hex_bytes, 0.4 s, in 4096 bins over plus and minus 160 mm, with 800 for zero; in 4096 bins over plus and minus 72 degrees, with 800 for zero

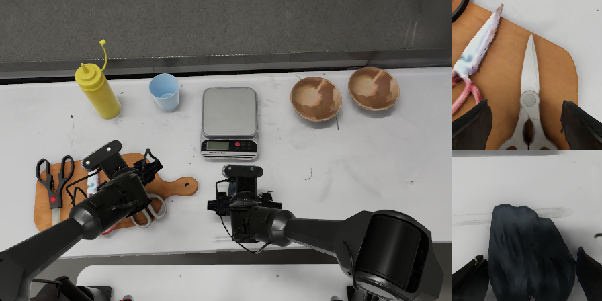R 31 846 230, 0 92 40, 100 0 -1, 74. L -232 774 257, -29 87 40, 82 1 57, 58. Camera 863, -1 92 39, 100 1 0

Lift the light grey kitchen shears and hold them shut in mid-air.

8008087FE7FC800802AB275B7EF9808038087FB64E
